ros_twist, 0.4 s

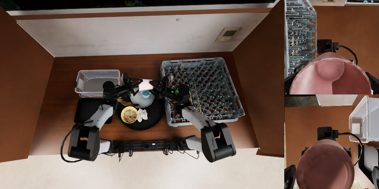R 335 -30 239, 42 91 -2, -4 0 -100, 93. L 347 29 252, 35 -94 -2, 3 -1 100, 75. Camera 35 25 895, 36 0 -93, -4 -100 -1

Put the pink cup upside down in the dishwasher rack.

right_twist: {linear: {x: 0.001, y: 0.000, z: 0.001}, angular: {x: 0.00, y: 0.01, z: 0.00}}
right_gripper: {position: 0.094}
left_twist: {linear: {x: 0.000, y: 0.000, z: -0.001}, angular: {x: 0.00, y: 0.00, z: 0.00}}
left_gripper: {position: 0.035}
